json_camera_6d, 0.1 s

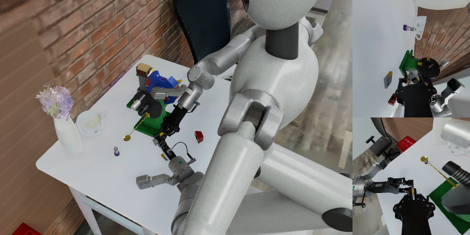R -49 68 1152, -56 81 16, -46 -46 76, 7. L -63 90 1140, -45 -47 76, -32 -72 -62, 47. Camera 983, 0 -68 -73
{"right": {"position": [-0.049, 0.068, 1.152], "rotation": [-0.692, -0.353, -0.629, -0.456, -0.462, 0.761], "gripper": 0.007}, "left": {"position": [-0.063, 0.090, 1.140], "rotation": [-0.835, 0.522, -0.174, -0.317, -0.715, -0.623], "gripper": 0.047}}

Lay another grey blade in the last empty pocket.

{"right": {"position": [-0.049, 0.068, 1.152], "rotation": [-0.693, -0.355, -0.628, -0.455, -0.461, 0.762], "gripper": 0.000}, "left": {"position": [-0.060, 0.093, 1.136], "rotation": [-0.836, 0.521, -0.173, -0.317, -0.715, -0.623], "gripper": 0.049}}
